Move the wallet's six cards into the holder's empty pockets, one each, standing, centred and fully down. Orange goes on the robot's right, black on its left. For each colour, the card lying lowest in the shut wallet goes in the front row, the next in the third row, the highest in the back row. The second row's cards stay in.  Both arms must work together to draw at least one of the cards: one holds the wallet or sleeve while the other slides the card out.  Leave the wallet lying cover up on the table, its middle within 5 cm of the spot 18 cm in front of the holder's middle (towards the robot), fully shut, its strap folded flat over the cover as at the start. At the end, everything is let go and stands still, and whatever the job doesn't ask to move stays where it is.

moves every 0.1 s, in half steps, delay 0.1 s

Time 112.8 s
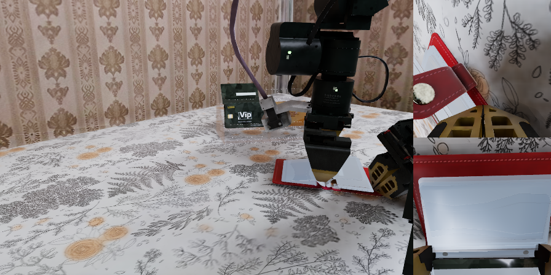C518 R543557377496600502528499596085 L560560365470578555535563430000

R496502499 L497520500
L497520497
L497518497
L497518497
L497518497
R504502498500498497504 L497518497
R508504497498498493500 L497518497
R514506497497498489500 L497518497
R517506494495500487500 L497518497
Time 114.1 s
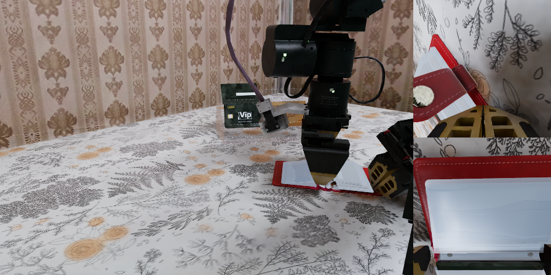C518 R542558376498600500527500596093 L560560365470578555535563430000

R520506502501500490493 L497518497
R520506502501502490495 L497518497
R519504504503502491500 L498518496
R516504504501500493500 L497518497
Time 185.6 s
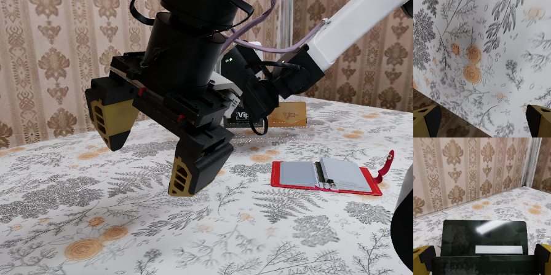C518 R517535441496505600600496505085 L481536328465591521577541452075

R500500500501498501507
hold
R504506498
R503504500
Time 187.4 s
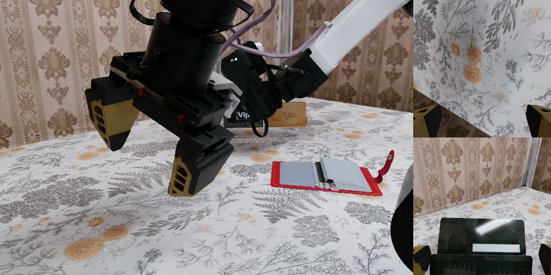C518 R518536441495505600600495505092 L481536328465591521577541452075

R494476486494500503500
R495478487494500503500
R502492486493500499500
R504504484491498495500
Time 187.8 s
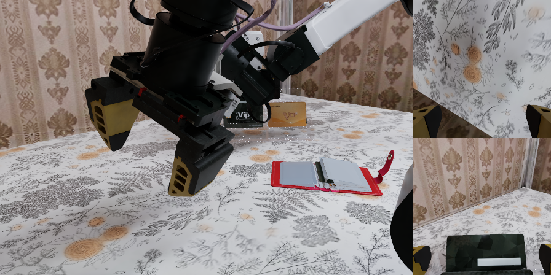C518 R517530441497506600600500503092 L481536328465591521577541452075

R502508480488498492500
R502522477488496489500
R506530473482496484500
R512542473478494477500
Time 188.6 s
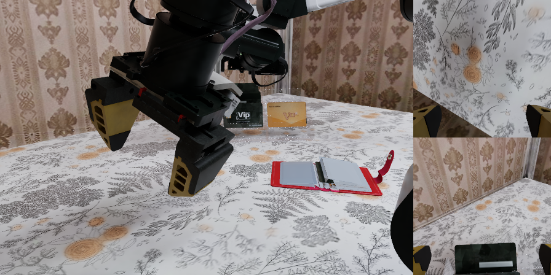C518 R518521438495522597600503505092 L481536328465591521577541452075

R543516480475482477500
R542496481474478484500
R533488485476478491500 L526502513497496494500
R528496488476476491500 L552504529495494490500
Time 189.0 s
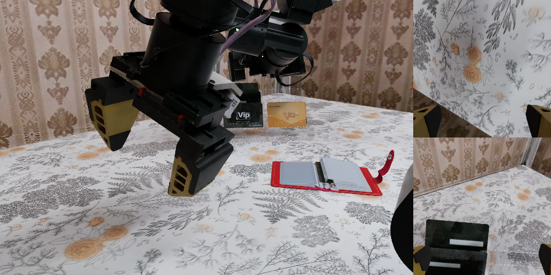C518 R527524436492535593599491512092 L481536328465591521578541452075

R525508488477476490500 L574506538494490486500
R528516488477476484500 L582506532492484485500
R529514492477476484500 L579506527491478483500
R532510495475476485500 L577506525488476483500
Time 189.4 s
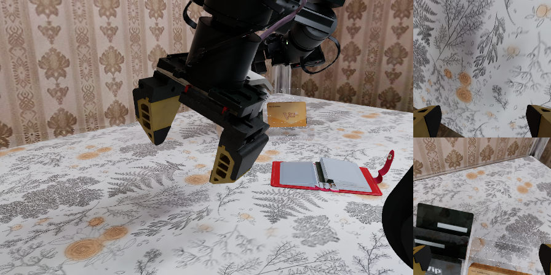C518 R534522434484545588596488524092 L493537337470593521578537450075

R537508493475474485500 L576508524488474483505
R537508493475474485500 L577512523487474482505
R535510492475474485500 L577512520487474482500
R534512490475474483500 L576510521485474484500
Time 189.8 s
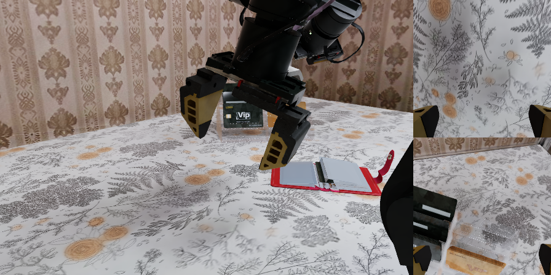C518 R543522434479556580593485535092 L506537345475595518583530453080

R535514489475474483500 L576510524485474484500
R536514487474472481500 L574510523485474484500
R542516487474472481500 L576510521484474485500
R545516487475472480500 L579510521485476484500
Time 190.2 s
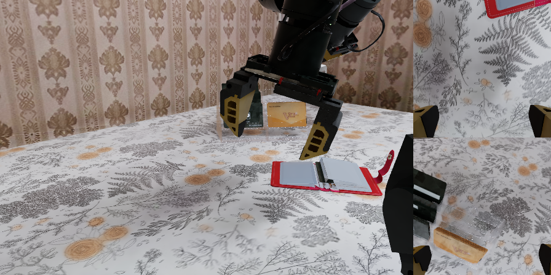C518 R550521434474566571588485546092 L518538352481597513588523458080

R546518486474472478500 L580510523484478482500
R548520484474472476500 L580512523484478482506
R549520483474470476500 L584512524482480481506
R553522481474470476500 L587514524484480479500
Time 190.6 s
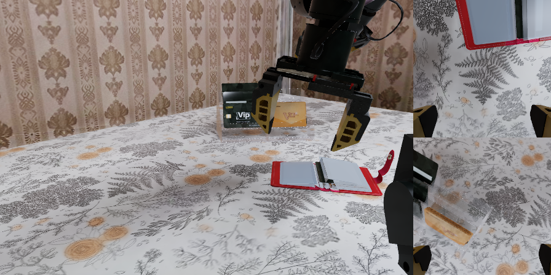C518 R556520434472573562582486555092 L528538358485598510591518463083

R554522480471470476500 L587514521482480478500
R553520481471470476500 L587514521481480479500
R552520480471470476500 L587514521481482479500
R563522476468466473500 L562512506482486484500
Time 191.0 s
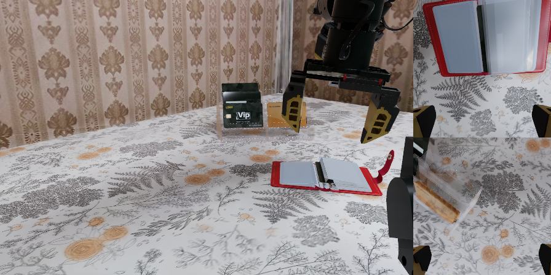C518 R565520434471583549574487566092 L542539367493600507595509470085

R571522473464462472500 L535512489483490489500
R574520473464462472500 L513510477483492492500
R568518471464462474500 L508510477483494495500
R557520468467466477500 L506510479486496495500
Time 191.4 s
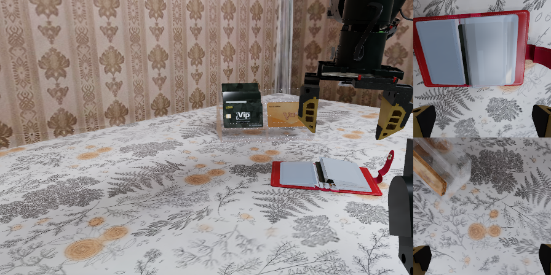C518 R576519435474590534564490576092 L548540369496600505596505473085

R537520469474472481500 L505510480486498495500
R529516469477476484500 L505508483487500496500
R524512474477478487500 L504506487491500497500
R525508479478482488500 L503502494
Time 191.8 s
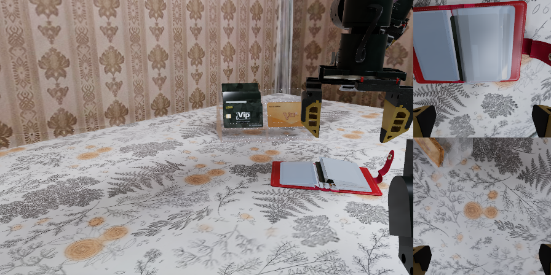C518 R582520433478595524556492582092 L548541367498600501597502474085

R522504482481484491500
R518502481483484492500
R515498481484484494500
R515498484483486495500
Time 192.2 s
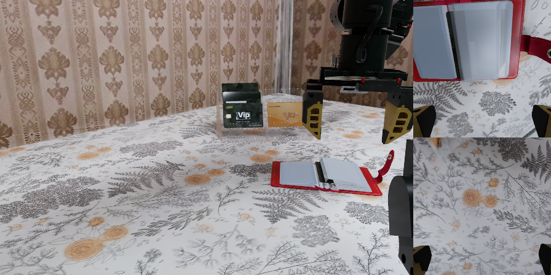C518 R586522432482597517551495586092 L549541366499600498597501474085

R511496483484488496500
R504496484487490496500
R498494485490492499500
R494494486490494499500
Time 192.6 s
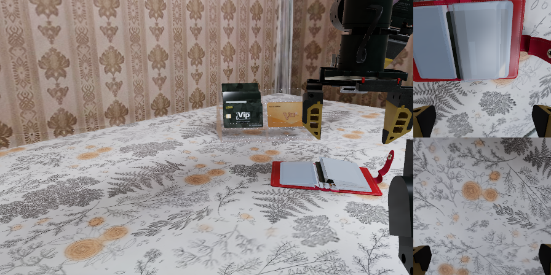C518 R589522432483598513548496588092 L549541366499600498597501474085

R492492488492496500500
R492492488492496500500
R493494490493496502500
R495500493494498500500
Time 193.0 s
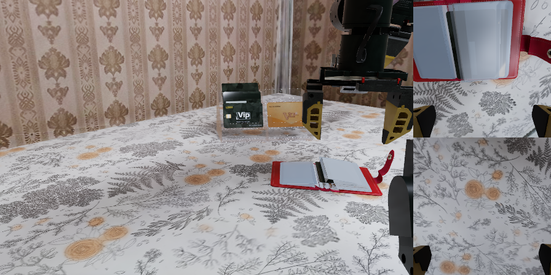C518 R589521431483598512547498588092 L549541366499600498597501474085

R497506494
R499506499
R497504500
R497504503
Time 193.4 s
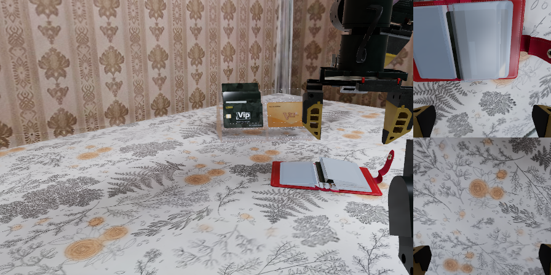C518 R588520430482598509546500589092 L549541366499600498597501474085

R499504501
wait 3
L499528507501498501500
L498552514
L498570517500496500500
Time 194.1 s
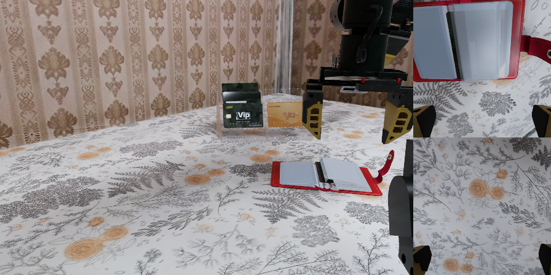C518 R588521430483598509546500589092 L549542367499600499597501474086

L498566514
L499558513
L498548514503494500500
L497546509
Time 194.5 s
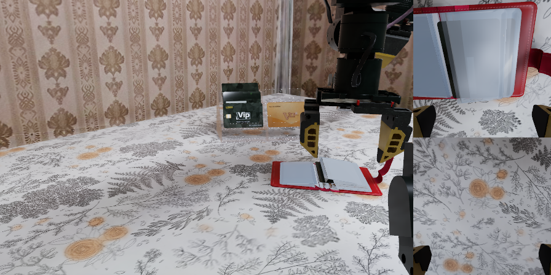C518 R588521430483598509546500589092 L549549368499600498597501474086

L496544504
L496540502
L496536502
L496536499
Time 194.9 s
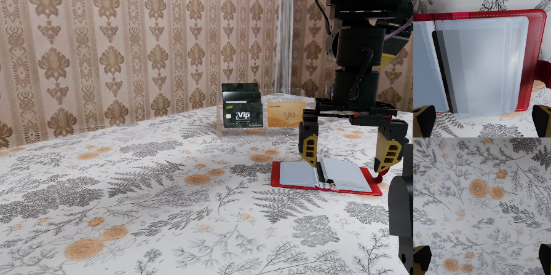C518 R588521430483598509546500589092 L549554370499600499597501475086

L494534497
L496528496
L494522497
L497520494499496501495
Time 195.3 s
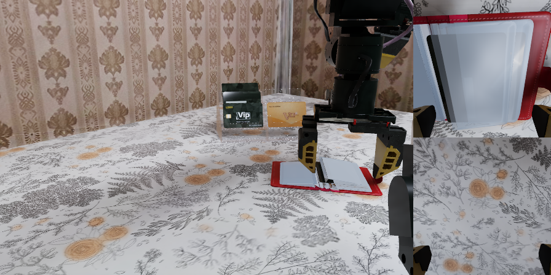C518 R588521430483598509546500589092 L549556370499600499597501475086

L498518493499498501495
L500518492499498501495
L503518491497498503495
L500518492499498501495
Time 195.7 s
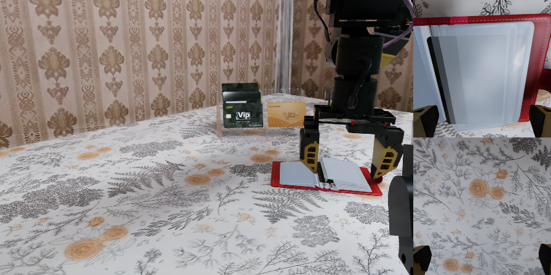C518 R588521430483598509546500589092 L549556370499600500597501476079

L498516493499498501495
L498516493499498501495
L498516493497498503495
L498516493497498503495
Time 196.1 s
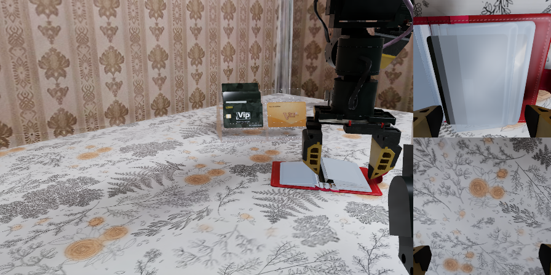C518 R588521430483598509546500589092 L549556370499600500597501477072

L498514493496498502495
L500510494497500500495
L501506499500500500495
L501502499500500500495
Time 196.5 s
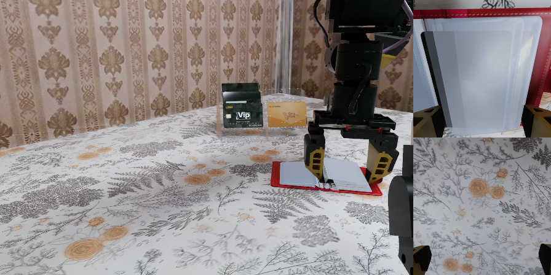C518 R588521430483598509546500589092 L549558369499600498597501478065

L500502500500500500495
L499500499500500500495
L499500499500500500495
L496500499500500500495
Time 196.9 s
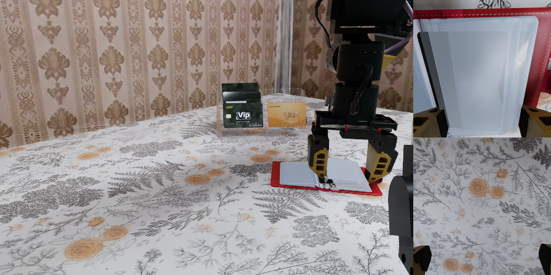C518 R588521430483598509546500589092 L550558369499600498597501477058

L496500499500500500495
L496500499500500500495
L496500499499500501495
L496500499
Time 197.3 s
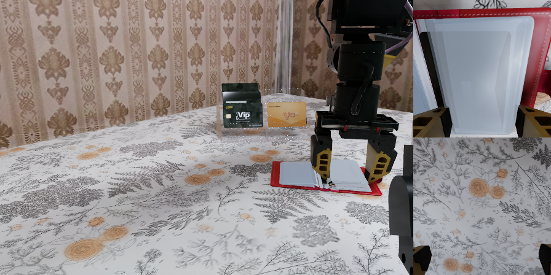C518 R588521430483598509546500589092 L550558369500600498597500477053

L496502499
L494502500
L494502500
L493498502498500487500
L493494502493500472500
L490490502490500461500
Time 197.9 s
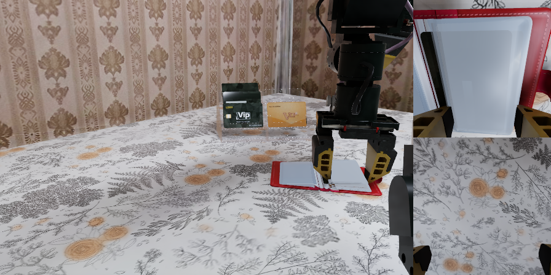C518 R588521430483598509546500589092 L551558369502600498597498477052

L490488502488500454500
L492486500487502452500
L492486500485506451500
L492486500487506450500
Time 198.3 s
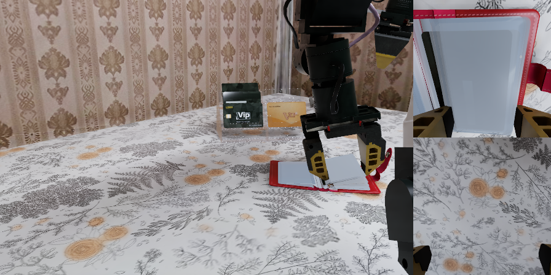C518 R588521430483598509546500589092 L550556370525597494595474480051

L492486500488506451500
L490484502488506451500
L489484500490506452500
L487484502491506451500
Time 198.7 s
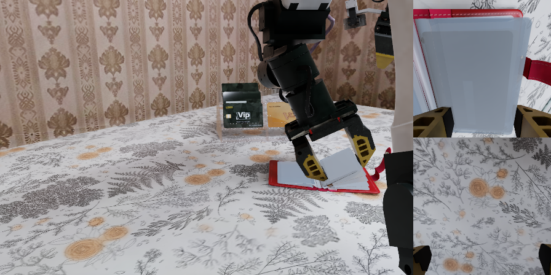C518 R588521430483598509546500589092 L549555370549586487585450483051

L486486501491504451500
L492486500494504465510
L496488499498504479510
L501488499501504490517
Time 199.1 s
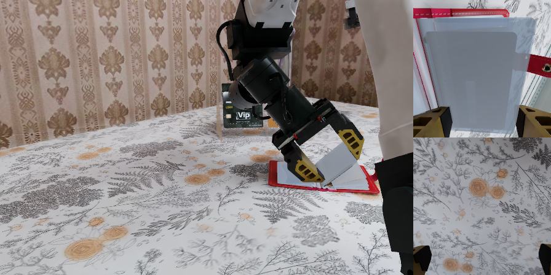C518 R588521430483598509546500589092 L548554370566574483572432486057

L506484497500504494512
L504488498498504496507
L499494499
L495472493503504514500
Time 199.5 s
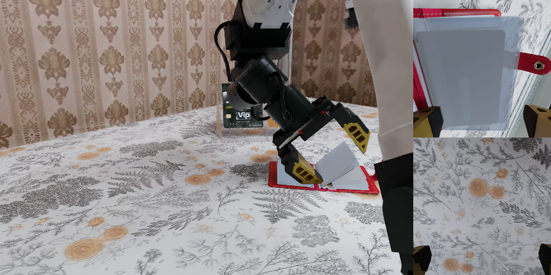C518 R588521430483598509546500589092 L548552370568572483570430486071

L494452486508504529500
L494434478513506545500
L496418477519506553500
L503428479528510556483
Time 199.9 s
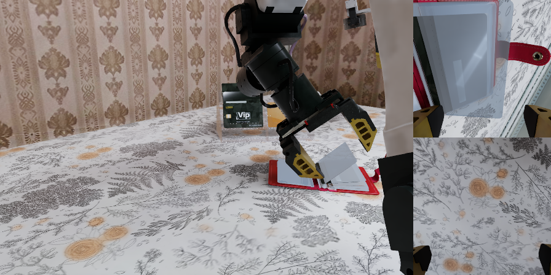C518 R588521430483598509546500589092 L548549368557581483579441482071

L508452477528514556483
L512478473530518558472
L513490480536522561481
R479518467485494505484 L514494485542526564472
